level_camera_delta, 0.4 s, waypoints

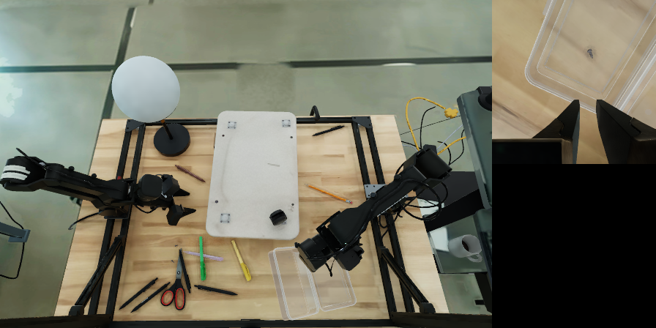R 229 916 163, 6 100 -2, -80 4 -60, 11. L -217 991 335, 78 62 10, -39 35 85, 80. Camera 1023, -1 90 44, 100 1 0

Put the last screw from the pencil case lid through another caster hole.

R522536469522465523504 L500500500
